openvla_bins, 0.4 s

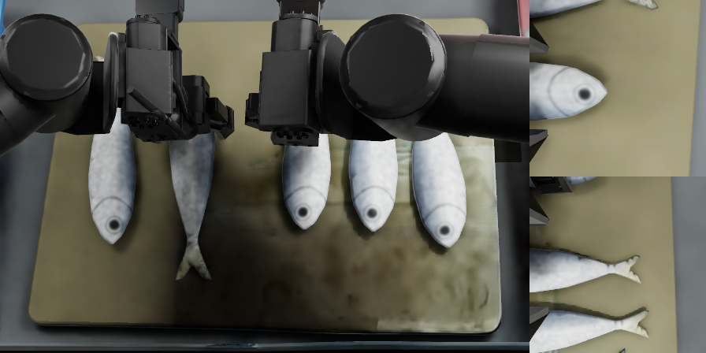R 41 -63 783, 7 9 99, 100 4 -8, 75. L -92 -56 856, 10 19 98, 99 -5 -9, 73. Camera 1624, -10 -30 -95

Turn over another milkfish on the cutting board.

126 124 119 122 113 145 179 130 131 139 128 128 128 172
